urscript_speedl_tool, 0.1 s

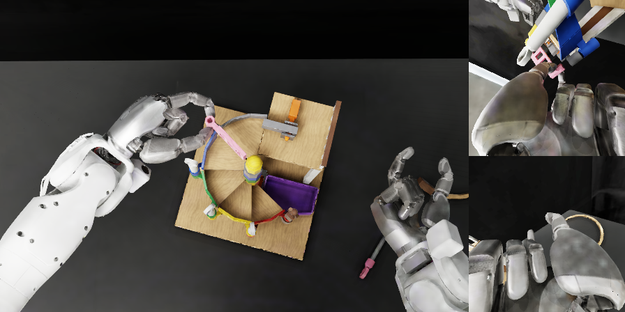R 321 856 171, 37 -20 91, 83 -37 -42, 44, tips -53 -68 198, -49 -121 198, -26 -77 96, -8 -80 90, 10 -86 79. L -39 822 223, 96 28 -1, 1 1 100, 11, tips -43 86 189, -43 107 191, -25 79 99, -6 81 93, 14 87 84. Camera 1030, 0 98 20, 100 0 0

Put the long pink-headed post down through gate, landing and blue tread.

speedl(in_tool([-0.217, -0.030, -0.205, -0.01, -1.29, 0.42]), a=5) # right
rq_move(133) # right
set_thumb([0.000, 0.000, 0.000]) # right
set_index([0.000, 0.000, 0.000]) # right
set_middle([0.000, 0.000, 0.000]) # right
set_ring([0.000, 0.000, 0.000]) # right
set_little([0.000, 0.000, 0.000]) # right
speedl(in_tool([0.000, 0.000, 0.000, 0.00, 0.00, 0.00]), a=5) # left
rq_move(255) # left
set_thumb([0.000, 0.000, 0.000]) # left
set_index([0.000, 0.000, 0.000]) # left
set_middle([0.000, 0.000, 0.000]) # left
set_ring([0.000, 0.000, 0.000]) # left
set_little([0.000, 0.000, 0.000]) # left
